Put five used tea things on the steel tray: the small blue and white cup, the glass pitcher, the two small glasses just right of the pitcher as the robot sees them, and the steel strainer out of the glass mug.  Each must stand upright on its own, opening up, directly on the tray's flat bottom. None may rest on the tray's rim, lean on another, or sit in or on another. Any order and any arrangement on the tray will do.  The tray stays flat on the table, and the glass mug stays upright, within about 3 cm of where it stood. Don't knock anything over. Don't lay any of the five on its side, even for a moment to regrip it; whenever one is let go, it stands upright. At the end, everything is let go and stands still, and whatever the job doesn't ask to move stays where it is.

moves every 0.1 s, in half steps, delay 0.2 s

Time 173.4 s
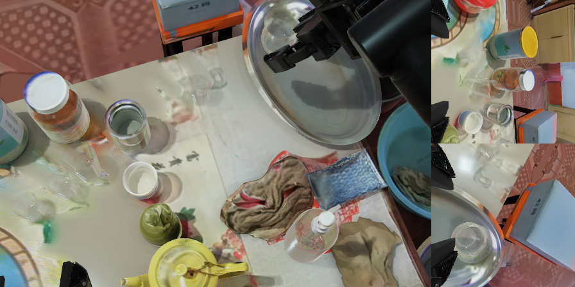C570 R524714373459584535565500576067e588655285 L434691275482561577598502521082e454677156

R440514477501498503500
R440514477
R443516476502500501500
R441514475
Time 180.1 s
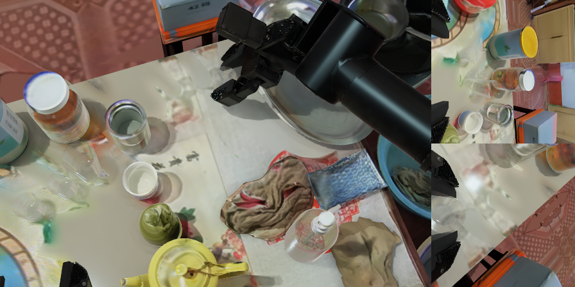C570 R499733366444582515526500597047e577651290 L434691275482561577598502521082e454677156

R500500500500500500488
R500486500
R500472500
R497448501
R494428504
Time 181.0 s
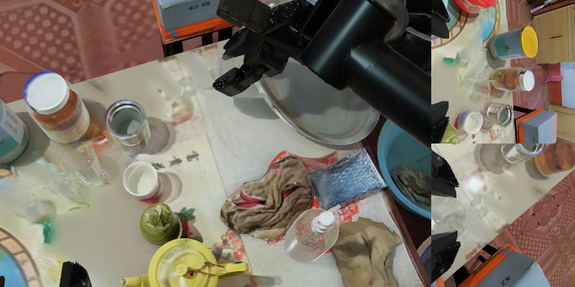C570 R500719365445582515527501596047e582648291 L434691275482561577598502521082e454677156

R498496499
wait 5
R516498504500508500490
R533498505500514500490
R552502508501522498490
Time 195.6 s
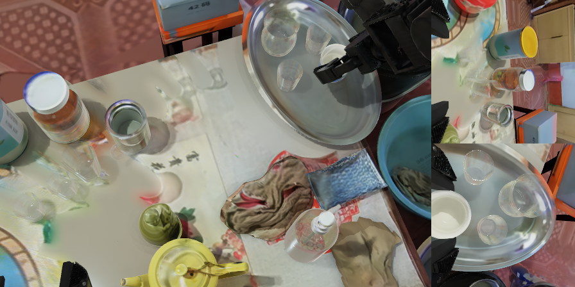C570 R554728373472590532575500566061e607632291 L434691275482561577598502521082e454677156

R499510497
hold
hold
R498502499500498500522
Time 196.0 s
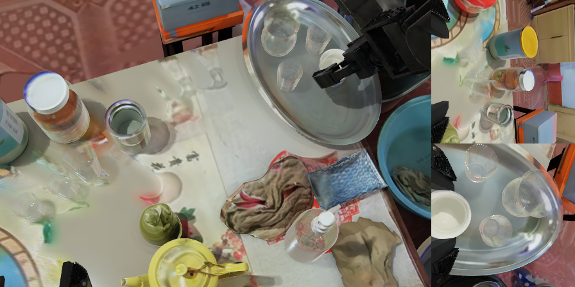C570 R554732373472590532575500566061e606634291 L434691275482561577598502521082e454677156

R498502499500498500522
R498500499500500500518
R500500500500500500509
hold
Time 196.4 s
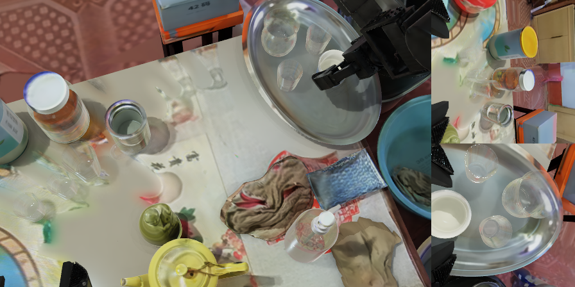C570 R554732373472590532575500566080e606634291 L434691275482561577598502521082e454677156

hold
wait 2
R502488496
R504476496
R507456495
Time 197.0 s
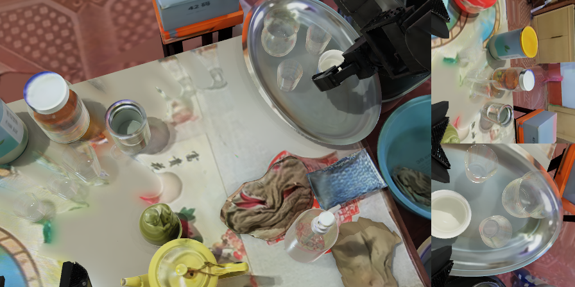C570 R554732372472591531575500567082e607633290 L434691275482561577598502521082e454677156

R508442493
R509428491
R510420489
R510416489
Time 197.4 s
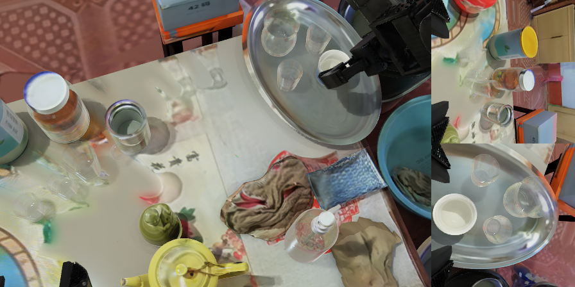C570 R556723370472591531575500566082e611630289 L434691275482561577598502521082e454677156

R510416489
R509424491
R508430493
R504460496
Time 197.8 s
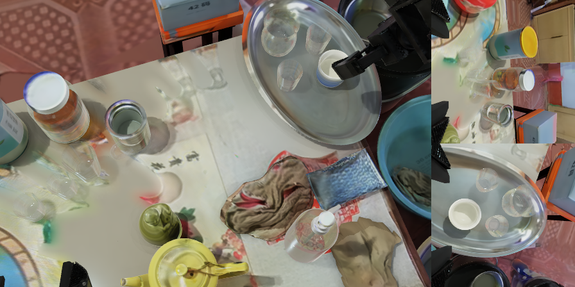C570 R559706367472591531575501566082e617623287 L434691275482561577598502521082e454677156

R501484503
hold
hold
hold
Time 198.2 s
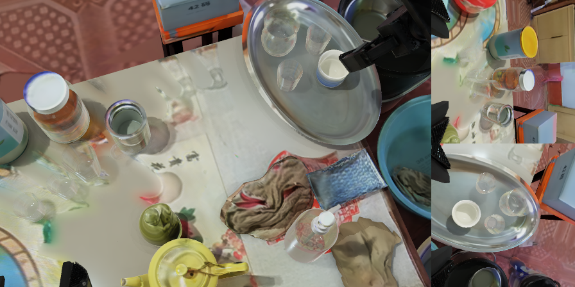C570 R559701367471590532575500567082e618621287 L434691275482561577598502521082e454677156

R488502501501498498500e493504505
R452514503503494499500e475516514
R398528502507488499500e451534527
R352542492511484501500e428550531
R311548479511480505500e410564531
R289548461511480510500e394574523
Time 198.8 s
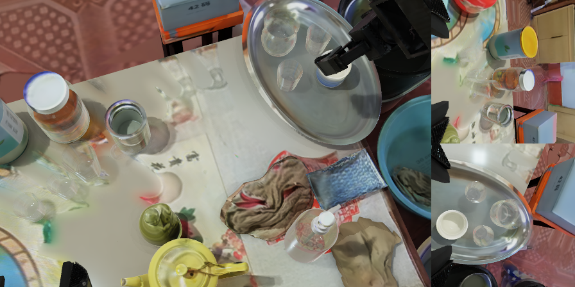C570 R545705368471589534571496571082e611626290 L434691275482561577598502521082e454677156

R276542443510482512500e387580510
R277534423508486515500e383580497
R286522410506490519500e387574484
R315512409503494517500e399566474
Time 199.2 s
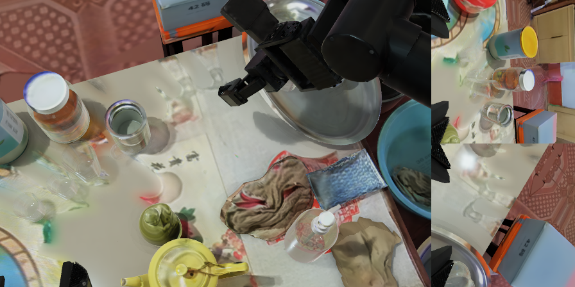C570 R495714357459583537560494580082e588641293 L434691275482561577598502521082e454677156

R347504416501496516500e412552469
R386496434500498513500e436538472
R437498460498500508500e462524481
R478500487e487510491
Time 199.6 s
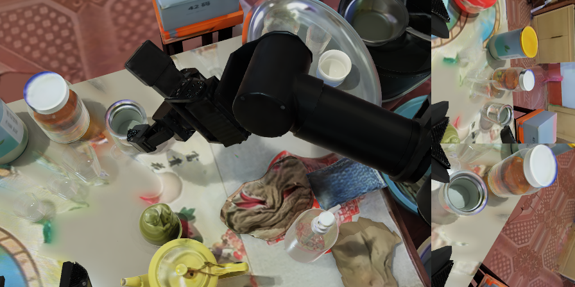C570 R463715340448577537557499582082e570652289 L434691275482561577598502521082e454677156

hold
R503500504
hold
hold
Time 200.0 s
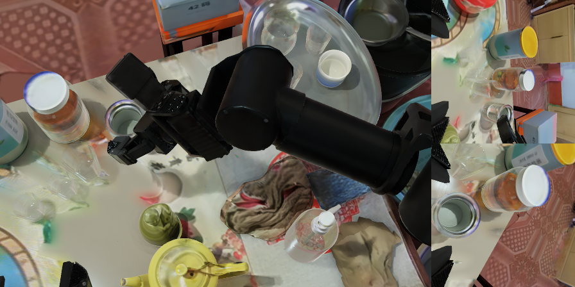C570 R460715338447577537557500582082e566654287 L434691275482561577598502521082e454677156

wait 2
R498516504
R496532504
R489542504
R484540505
R481530511
R479520514
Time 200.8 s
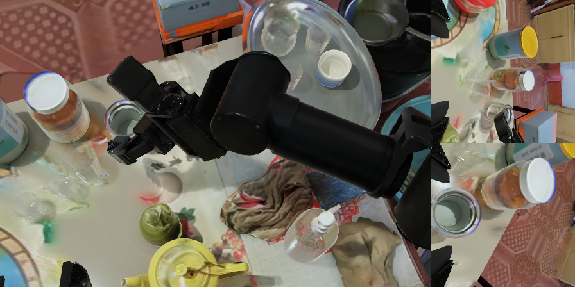C570 R458720340447576537558500582082e565655286 L434691275482561577598502521082e454677156

R479512514
R483510512
R492506507
Re498490508
